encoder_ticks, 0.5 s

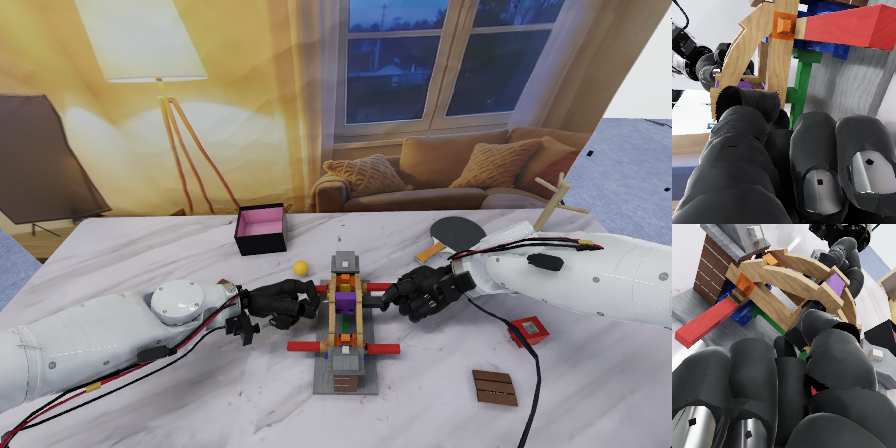R joints -14 -50 -27 -66 93 22 32, 461 -94 122, -24 97 2, 4 -1 100, 20, tips -53 -115 189, -42 -143 198, -50 -116 104, -25 -109 113, -14 -106 107. L joints 33 -52 12 -64 -65 -20 -21, 464 38 104, -23 -97 9, 64 -22 -74, 0, tips -9 132 200, -4 126 193, -23 116 122, -2 109 119, 11 106 112. Camera 164 -9 619, 72 1 -69, 0 -100 -2
1891,1476,1744,1301,3109,2303,2410,20,-53,-115,189,-42,-143,198,-50,-116,104,-25,-109,113,-14,-106,107,2425,1458,2180,1317,1303,1816,1808,0,-9,132,200,-4,126,193,-23,116,122,-2,109,119,11,106,112

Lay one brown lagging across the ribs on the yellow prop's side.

1895,1486,1737,1321,3098,2301,2438,22,-53,-116,189,-42,-143,198,-50,-116,104,-25,-109,113,-14,-106,107,2422,1471,2177,1315,1299,1813,1799,0,-10,132,200,-4,126,193,-23,116,122,-2,109,119,11,106,111
